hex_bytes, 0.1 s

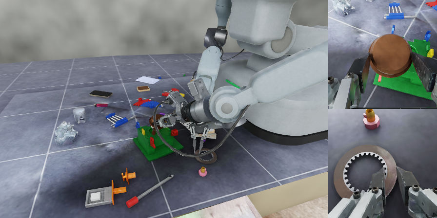R 142 570 672, -14 71 -69, -98 0 20, 18. L -15 397 642, -62 53 58, 69 0 72, 54. Camera 584, 0 48 88, 100 0 0

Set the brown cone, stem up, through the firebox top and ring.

8BE8157437FC8057FAFFF800800800800800800DFB
